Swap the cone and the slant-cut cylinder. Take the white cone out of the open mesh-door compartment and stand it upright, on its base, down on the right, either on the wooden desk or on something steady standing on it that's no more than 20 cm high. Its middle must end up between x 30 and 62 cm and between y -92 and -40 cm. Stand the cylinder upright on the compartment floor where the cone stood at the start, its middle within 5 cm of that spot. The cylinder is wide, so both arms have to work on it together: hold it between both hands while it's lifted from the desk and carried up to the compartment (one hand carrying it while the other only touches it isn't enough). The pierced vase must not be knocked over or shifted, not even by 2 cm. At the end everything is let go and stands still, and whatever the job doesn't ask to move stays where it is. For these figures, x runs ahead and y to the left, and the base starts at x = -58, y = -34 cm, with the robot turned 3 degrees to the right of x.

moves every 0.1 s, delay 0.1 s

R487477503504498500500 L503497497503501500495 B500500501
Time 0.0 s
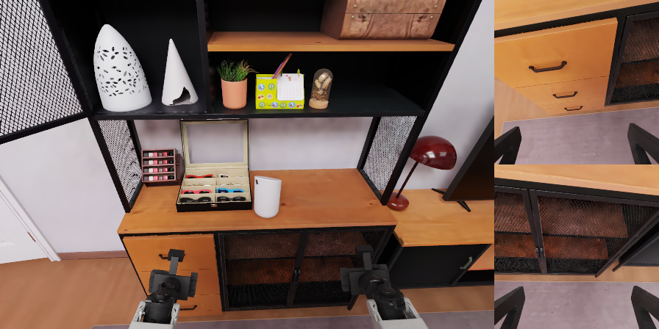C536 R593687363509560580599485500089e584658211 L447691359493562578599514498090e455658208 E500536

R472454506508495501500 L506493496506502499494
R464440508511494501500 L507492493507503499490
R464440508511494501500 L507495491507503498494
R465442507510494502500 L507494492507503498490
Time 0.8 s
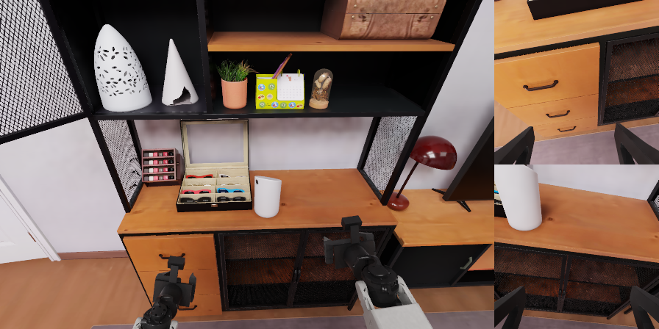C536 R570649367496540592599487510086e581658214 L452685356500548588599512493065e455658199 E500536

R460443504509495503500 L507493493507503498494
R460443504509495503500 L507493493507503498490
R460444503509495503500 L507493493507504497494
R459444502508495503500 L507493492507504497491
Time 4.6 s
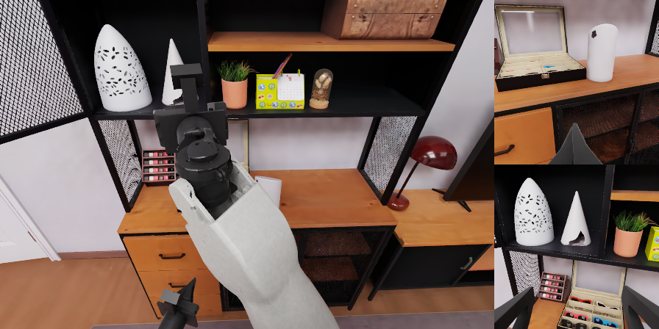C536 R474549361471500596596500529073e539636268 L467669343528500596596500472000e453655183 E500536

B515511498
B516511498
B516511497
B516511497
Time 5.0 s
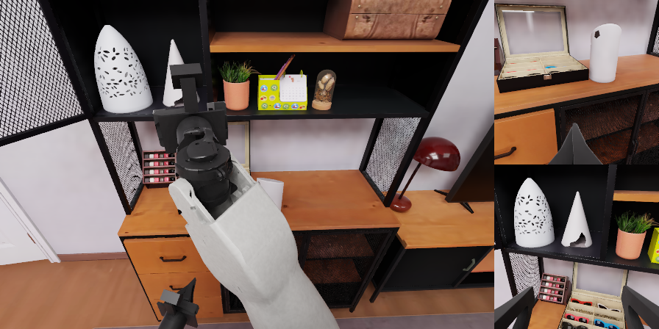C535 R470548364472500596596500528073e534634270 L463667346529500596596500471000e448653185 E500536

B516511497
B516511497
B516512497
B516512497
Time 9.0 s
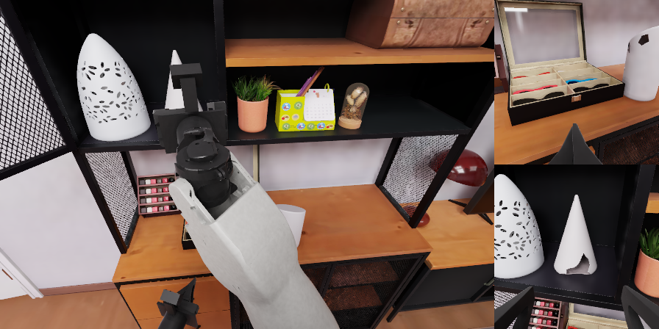C535 R474547364472500596596500528073e538634270 L467667346529500596596500471000e451653186 E500536

B516512497
B516512497
B516512497
B516512497
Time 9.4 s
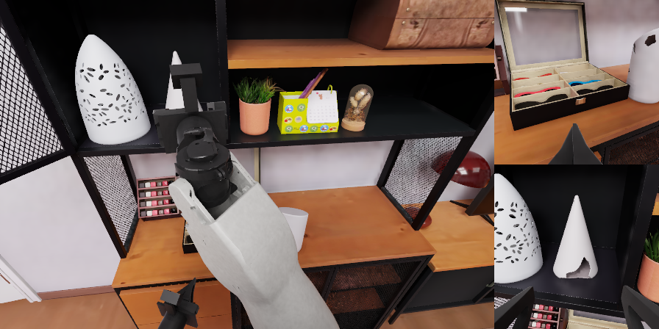C536 R469548364472500596596500528073e533635270 L462668346530500596596500470000e446654186 E500536

B516511497
B516511496
B516511497
B516511497
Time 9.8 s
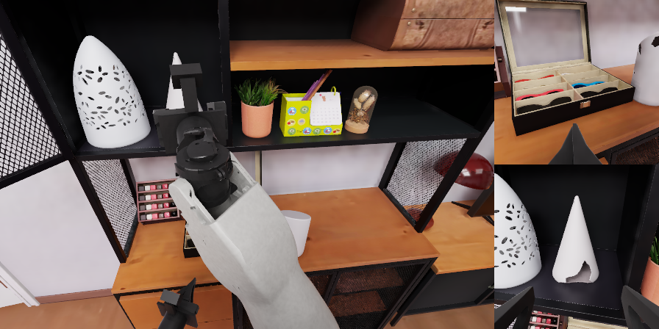C536 R476548363471500596596500529073e541634269 L469667344529500596596500471000e454653184 E500536

B516512497
B516512497
B516512497
B516512497
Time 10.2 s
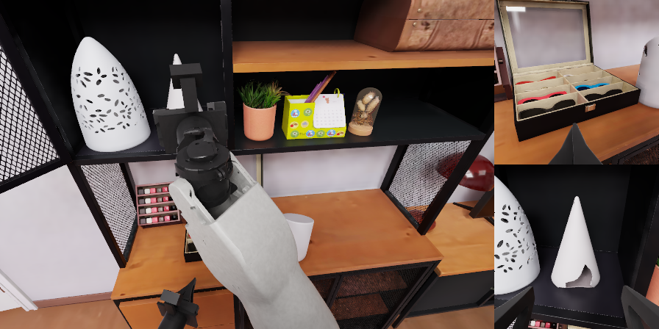C535 R471549363472500596596500528073e535636268 L464669344529500596596500471000e448654184 E500536

B516511497
B516511497
B516511497
B512509498
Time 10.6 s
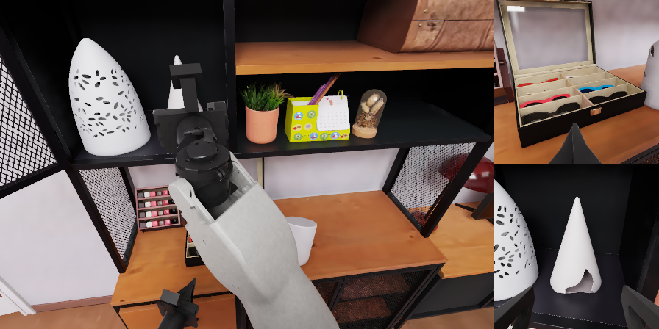C536 R472549357472500596596500528073e537636263 L465668339530500596596500470000e449654178 E500536

B508506499
B504503499
hold
hold
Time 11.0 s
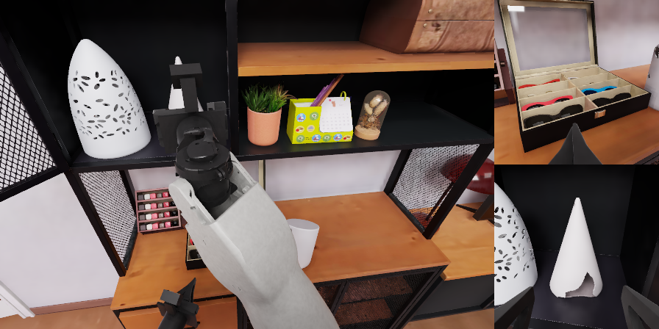C535 R471547362471500596596500529073e536634269 L463667344529500596596500471000e449652183 E500536

hold
R495500518
R489500535500499500500
R487499545e511478534
R489496544e515475537
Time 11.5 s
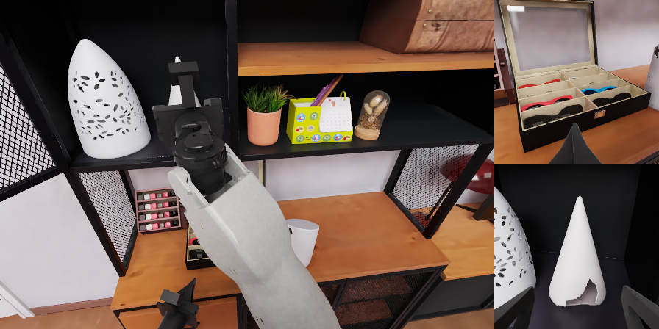C535 R467548371470501595595500530073e536630273 L463667344529500596596500471000e449652183 E500536

R489495545501500499500
R490496546
R488498545e509471531
R486497543499499500500e511468532
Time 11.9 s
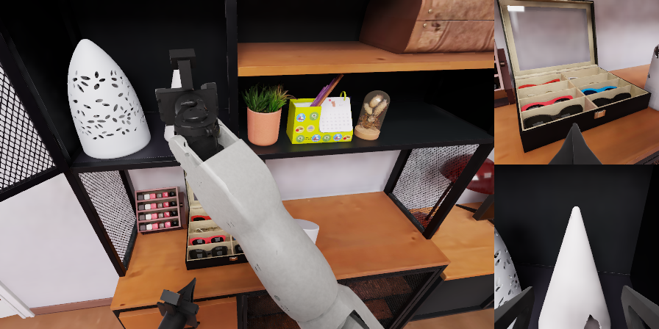C535 R463547389470500595595501530073e539621285 L463667344529500596596500471000e449652183 E500536

R493495527
R505493513
R502496500
R498503499
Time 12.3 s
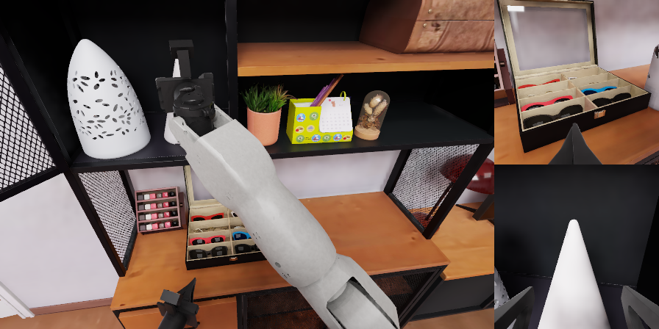C535 R460545398470501595595501530073e541613292 L463667344529500596596500471000e449652183 E500536

R499502500
hold
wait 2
R496501511
R492501523
